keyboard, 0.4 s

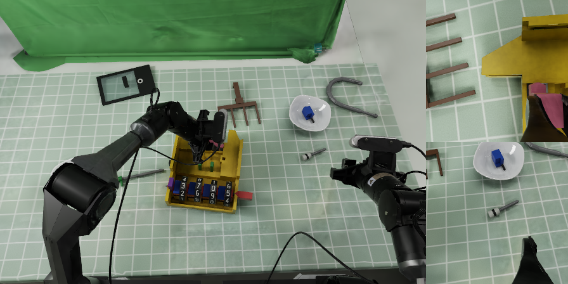R 324 656 262, 8 77 63, 100 -4 -8, 40. L 9 790 378, 52 85 9, -12 18 -98, 20. Camera 860, 0 90 44, 100 0 0

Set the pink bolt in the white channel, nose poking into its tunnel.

L> f1 w2 k3 x20
